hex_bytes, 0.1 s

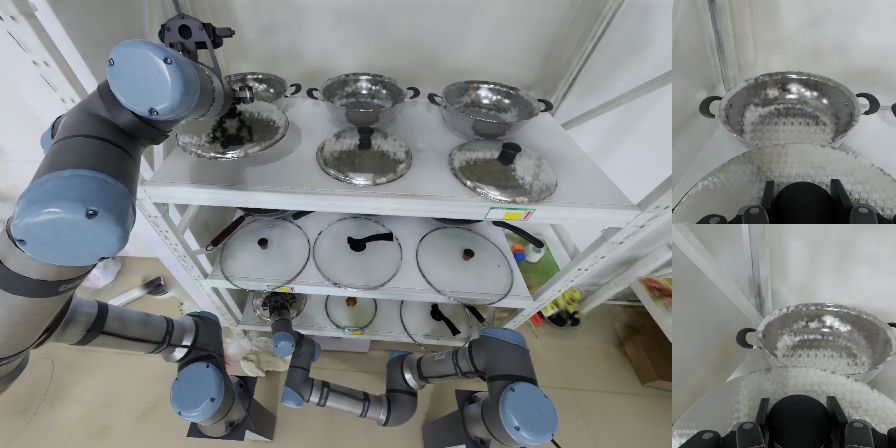R -255 1083 577, -25 40 88, 96 0 27, 43. L -230 256 579, -11 46 88, 99 0 13, 42. Camera 1239, 0 75 66, 100 0 0

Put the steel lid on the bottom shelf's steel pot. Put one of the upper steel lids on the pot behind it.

809802813800800800F9D8087FD813800800800FB1
